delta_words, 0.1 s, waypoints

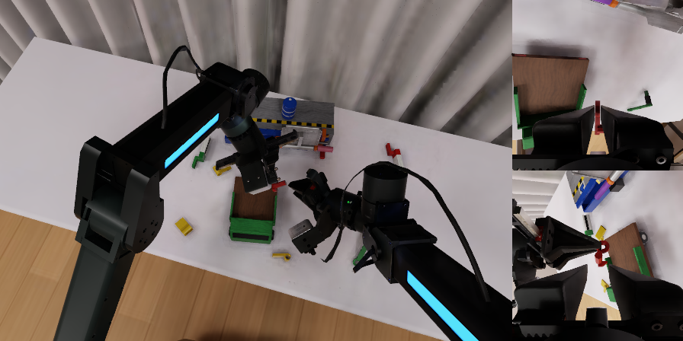R 81 618 224, -65 56 52, 44 83 -33, 23. L 35 653 266, 44 83 -33, 90 -41 18, 5. Camera 763, 0 92 39, 100 0 0

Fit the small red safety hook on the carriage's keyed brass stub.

R left 6 down 7 away 6 tipaway 0 open 1 L right 0 tipaway 0 close 5
